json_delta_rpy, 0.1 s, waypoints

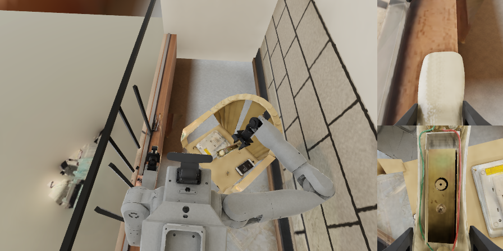R 427 -296 370, -31 36 -88, 86 49 -11, 50. L 482 306 23, 78 14 -61, 3 -98 -18, 40. Camera -141 -17 1523, 52 3 -86, 7 -100 0

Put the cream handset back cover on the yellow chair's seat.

{"right": {"position": {"x": 0.3, "y": 0.3, "z": 0.6}, "rotation": {"roll": 0.0, "pitch": 0.1, "yaw": 0.0}, "grip": 0.43}, "left": {"position": {"x": 0.4, "y": -5.0, "z": 10.0}, "rotation": {"roll": 0.0, "pitch": 0.1, "yaw": 0.0}, "grip": 0.37}}
